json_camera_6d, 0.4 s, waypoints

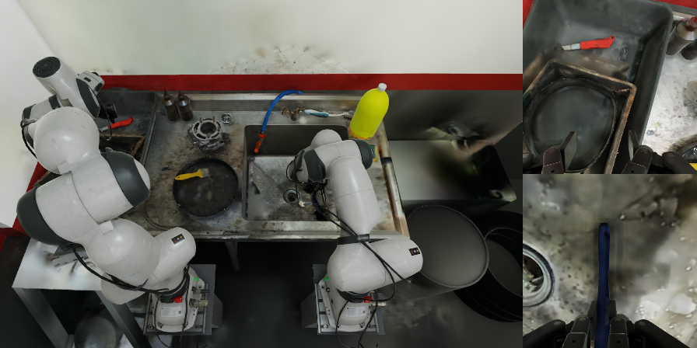R 271 104 1645, 4 65 76, 97 -21 13, 17. L -568 -186 1127, -7 24 97, 96 -23 13, 61. Camera 1518, 1 -47 -88
{"right": {"position": [0.271, 0.104, 1.645], "rotation": [-0.241, -0.734, 0.636, 0.970, -0.208, 0.128], "gripper": 0.017}, "left": {"position": [-0.568, -0.186, 1.127], "rotation": [-0.252, -0.944, 0.214, 0.965, -0.229, 0.130], "gripper": 0.061}}

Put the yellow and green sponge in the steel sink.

{"right": {"position": [0.272, 0.081, 1.601], "rotation": [-0.246, -0.735, 0.631, 0.969, -0.213, 0.129], "gripper": 0.075}, "left": {"position": [-0.568, -0.186, 1.127], "rotation": [-0.252, -0.944, 0.214, 0.965, -0.229, 0.130], "gripper": 0.060}}
